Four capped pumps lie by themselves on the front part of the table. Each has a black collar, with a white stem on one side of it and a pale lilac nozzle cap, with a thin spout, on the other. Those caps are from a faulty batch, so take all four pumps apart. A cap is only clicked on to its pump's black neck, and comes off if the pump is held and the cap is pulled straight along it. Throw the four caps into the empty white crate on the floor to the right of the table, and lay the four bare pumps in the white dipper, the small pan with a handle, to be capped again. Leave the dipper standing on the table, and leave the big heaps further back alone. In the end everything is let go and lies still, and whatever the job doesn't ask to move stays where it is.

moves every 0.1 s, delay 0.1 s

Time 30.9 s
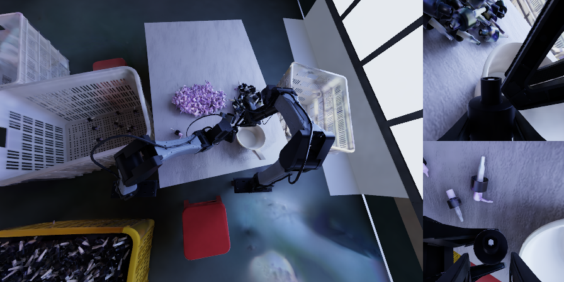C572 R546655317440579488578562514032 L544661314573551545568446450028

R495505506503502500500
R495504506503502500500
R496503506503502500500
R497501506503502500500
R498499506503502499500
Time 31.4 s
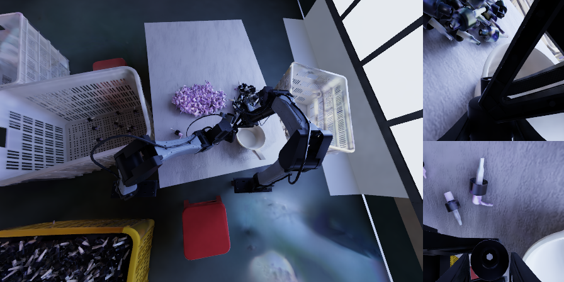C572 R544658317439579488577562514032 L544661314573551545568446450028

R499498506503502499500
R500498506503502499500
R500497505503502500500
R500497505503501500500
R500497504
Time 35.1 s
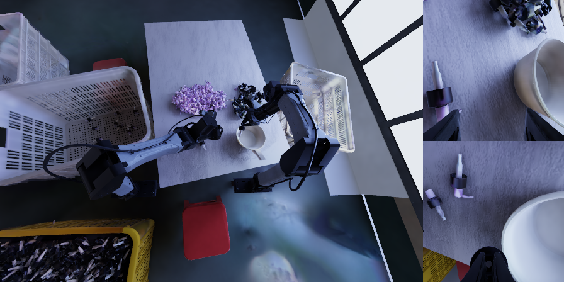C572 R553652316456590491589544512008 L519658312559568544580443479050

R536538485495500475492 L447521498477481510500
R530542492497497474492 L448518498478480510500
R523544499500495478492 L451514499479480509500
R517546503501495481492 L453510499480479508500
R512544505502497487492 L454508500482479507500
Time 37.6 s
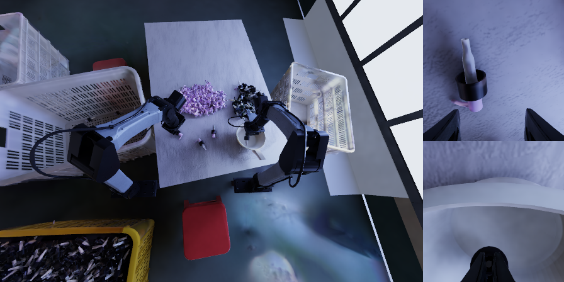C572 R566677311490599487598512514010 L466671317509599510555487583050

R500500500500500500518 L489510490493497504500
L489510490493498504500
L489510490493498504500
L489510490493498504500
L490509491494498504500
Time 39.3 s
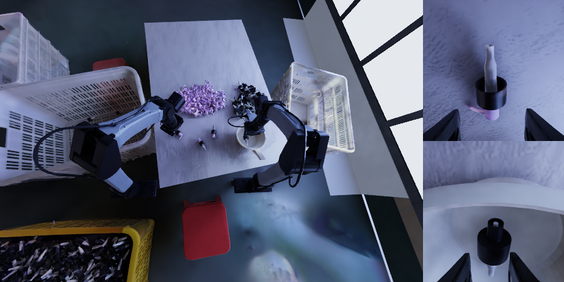C572 R566677311490599487598512514031 L464673314506600503552494585050

R495470502502501503500 L500519501
R490462504505501505500 L501521503501499500500
R485463504509504511500 L503520506
R481465504513506516500 L504519506
R478470506515508520500 L504515506
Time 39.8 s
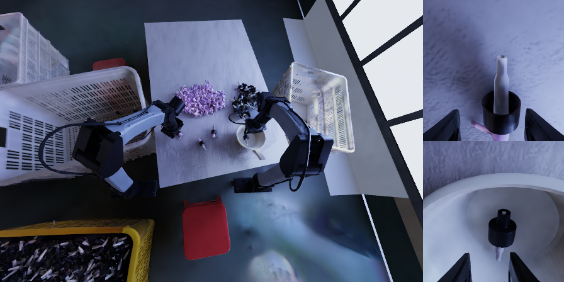C572 R564669313486598490598516513031 L463680313504600502552496586050

R477476507516508522500 L504512506
R476480509517508524500 L504507505
R475480513519507524500 L503504505
R473479516521505525500 L503502504
R473477519522503525500 L502502503
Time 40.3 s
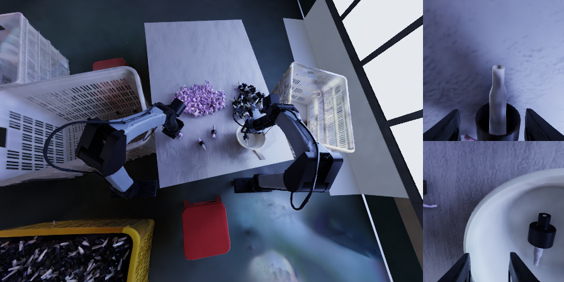C572 R556663312462592506592537510031 L463683314505600503551495586050

R473477520522501525500 L502502502
R473476521523500525500 L502502502
R475476519522498523500 L501502502
R478475518521498521500 L501502501
R486476516517498515500 L501501501500500500460
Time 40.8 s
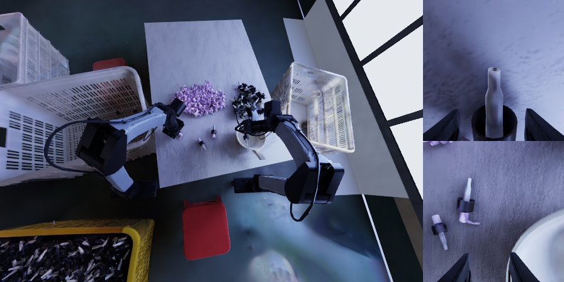C572 R546660315440577521580558516031 L463684314505600503551494586050

R492479513513499511500 L500500500500500500460
R497482511510500507500 L500500500500500500469
R498485508508500505500 L500500500500500500472
R499487506507500504500 L500500500500500500472
R499487505506500504500 L500500500500500500472
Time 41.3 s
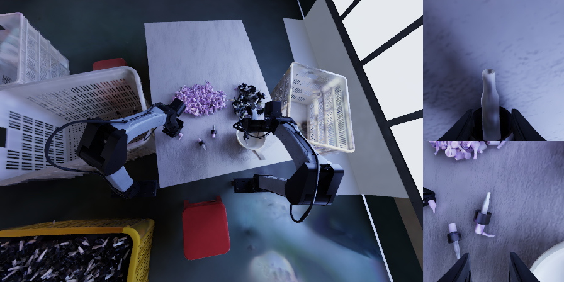C572 R544658317433569526574563522031 L463684315505600504551494586028

R500489504505500503500
R500493502503500502500
R500497501 L505493500500501499490
L510486501500502499490
L523481503500503496490
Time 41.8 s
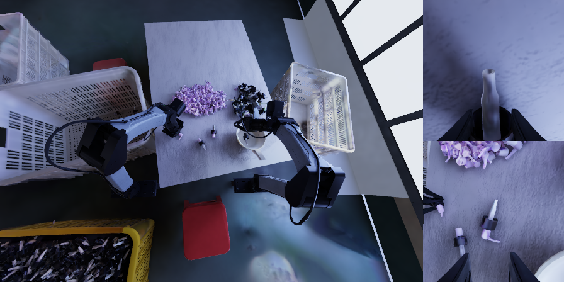C572 R544655318431566529572565525031 L463684315505600503551494586028

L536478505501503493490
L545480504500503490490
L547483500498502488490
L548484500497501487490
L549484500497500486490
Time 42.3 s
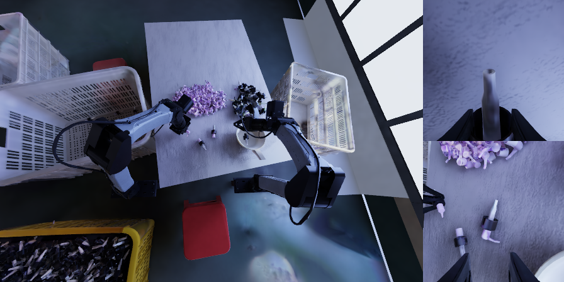C572 R544655318431566530572565525031 L476678318513599506553488584028

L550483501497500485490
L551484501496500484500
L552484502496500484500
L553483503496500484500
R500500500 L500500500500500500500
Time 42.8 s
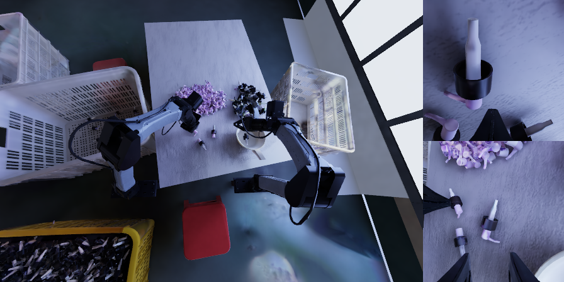C572 R544655318431566530572565525031 L492675320527596504551482584000

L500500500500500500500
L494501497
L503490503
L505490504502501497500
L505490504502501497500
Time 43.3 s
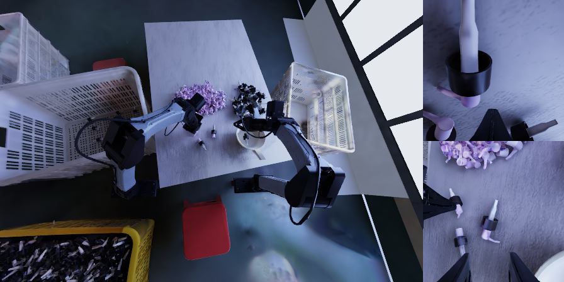C572 R544655318431566529572565525031 L494677319526596502551485585000

L499488505502502499536
L494487506501504502536
L489486507500505504538
L485487507500505505516
L484493504498505506508
L484498500497505507500
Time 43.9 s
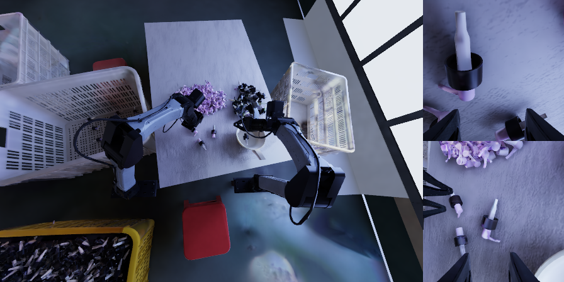C572 R544655318431566529572565525031 L492673321524597502553485584050

L489499499498505505500
L490499500498505504500
L490497501498505504500
L489496503498504504500
L489497503499504504500
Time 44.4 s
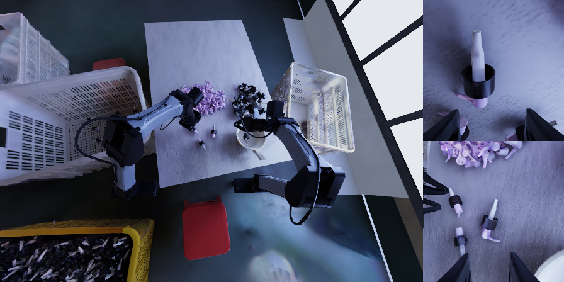C572 R544655318431566529572565525031 L488672321519598499557490582050

L492498501499503503500
L495499500499503502500
L497499500
L498499501
L498499501
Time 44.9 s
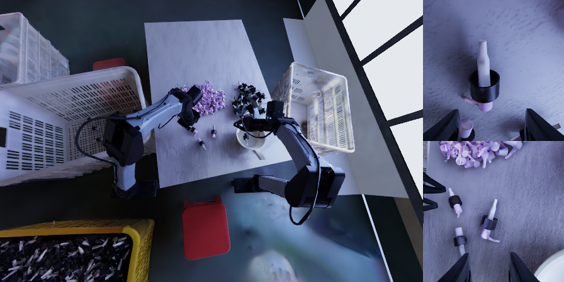C572 R544655318431566529572565525031 L486672321517599498559492581050

L499499501
hold
hold
hold
hold
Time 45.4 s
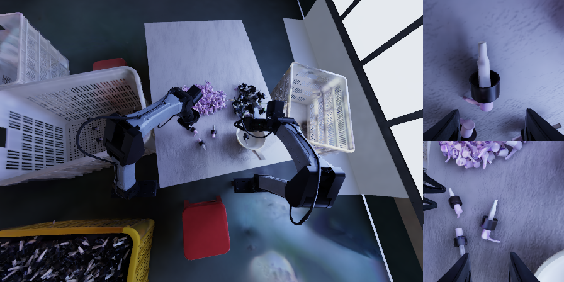C572 R544655318431566530572565525031 L486671321516599497560492580050

L499507500
L498514500499499501500
L499521499
R500500500501500501500 L499527498
L500528497
L502525498
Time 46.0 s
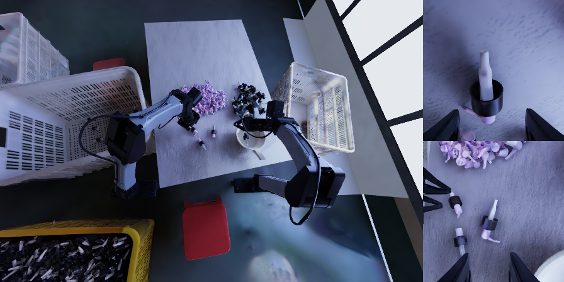C572 R544655318431566530572565525031 L485676321515599496560494580050

L503519499
L503515499
R500500499 L503510498
L502508498
R500501498 L501507497
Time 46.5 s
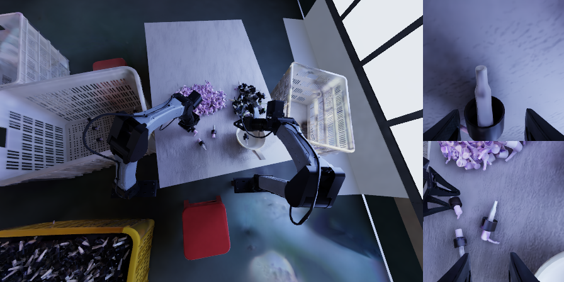C572 R544654319431566530572564525031 L486681322516599497560493580050

R500500498500500502500 L500507496
L500507495
L500507495
L500505496
L501502499
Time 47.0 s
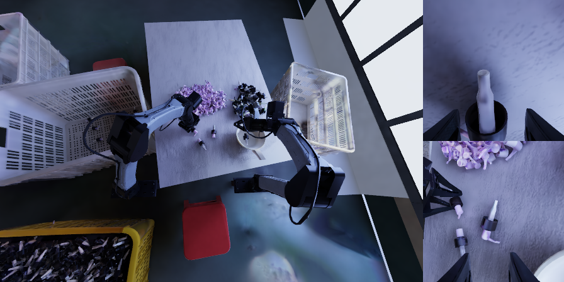C572 R544655319430565530571566525031 L485682321515599496560494580050

R501499500 L501501499500499500460
R501500500501500500500 L501501499499500501460
L500500499499500501468
L500500498499500501472
R500500500501500501500 L504493499499501500472
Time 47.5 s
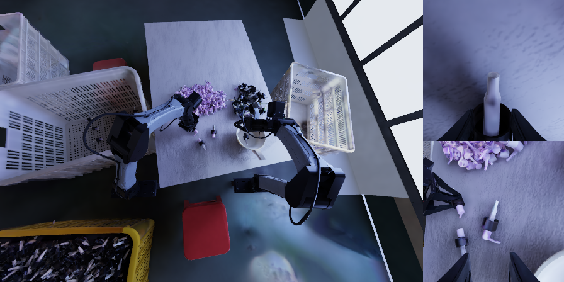C572 R544655318430564531571566525031 L485682322515599497559493581028

L507486499499501500472
L519480500500501496490
R501499500 L530475501501500491490
L538475501501499487490
L541476501500498484490
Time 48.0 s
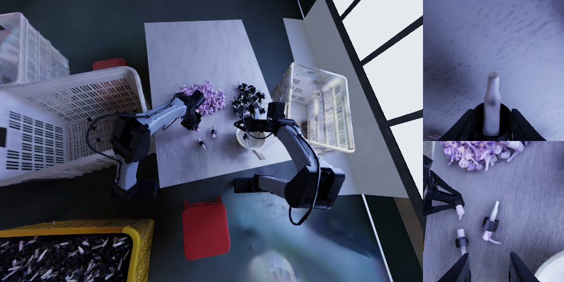C572 R544655318429563531570566526031 L490679322518598498559491580028

L543478501499497483490
R500500500500500501500 L546478503499497481490
L549477504499497480490
L550476505499498479490
L551475505499499479490
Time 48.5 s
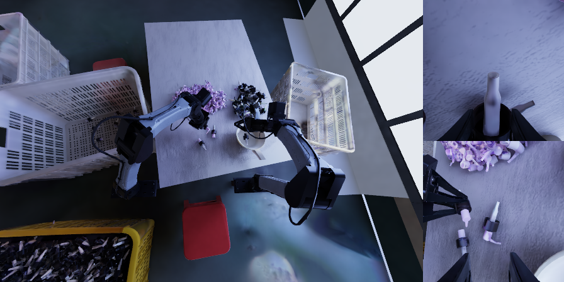C572 R544654318429563531570567526031 L504674323533594498554483582028

R500501500501501500500 L551474505498499479490
L551473504498500479490
L549473504498500479490
L538476503499501483490
L534477502499501484490
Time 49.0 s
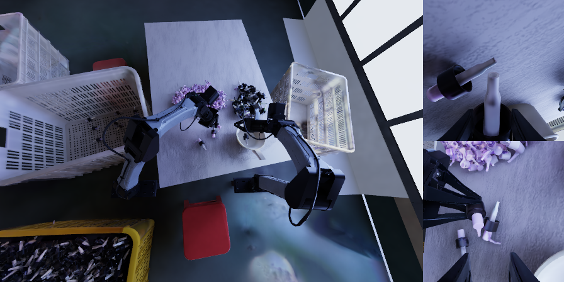C572 R544655318429562532570566527031 L519670324550587497548475584028

L532478503499502485490
L531478503499502485490
L529478503499502486490
L523480501500502489490
L521480501500502489490
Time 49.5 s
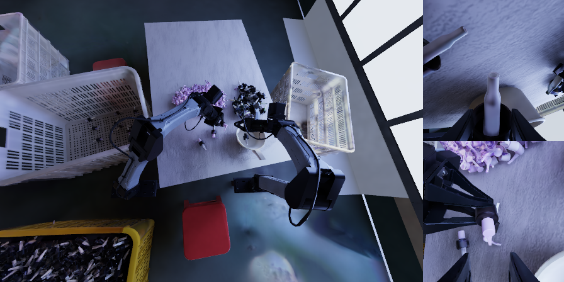C572 R544654318429562532570567526031 L527668325558581495545473585028

L520480501501502490490
L520481502501503490490
L520481502501503490490
L520481502501503489490
L518481501500503490490
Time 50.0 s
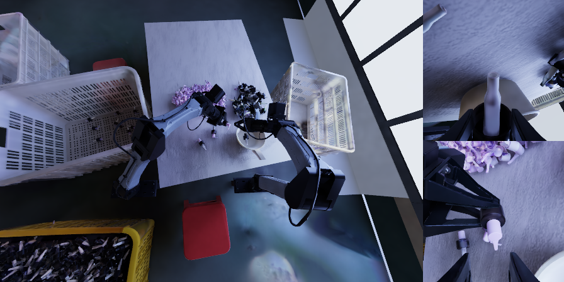C572 R544654318429562533570567526031 L531667325562579495543472585028

L516482501501503491490
L513482501501502492490
L511483500501502493490
L510483500502502493490
L510483500502503493490
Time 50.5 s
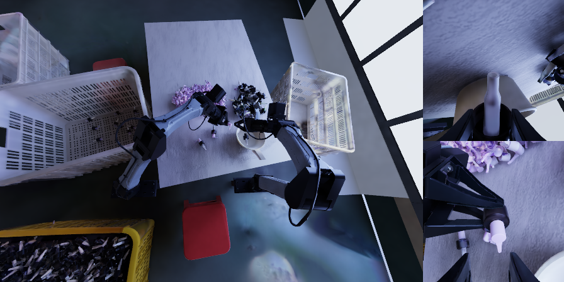C572 R544654318429562533570567526031 L532666326564577494543471586028

L509485501502502494490
L507487501502502495490
L504491501501501497490
L501495500
L500497500
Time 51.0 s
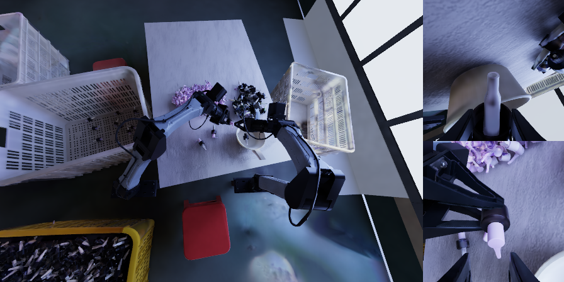C572 R544654318429562533570567526031 L535663326568573494543468585028

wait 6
R497504503500499501500
R494509507499498501500
R490512509
R488515509
R490511507
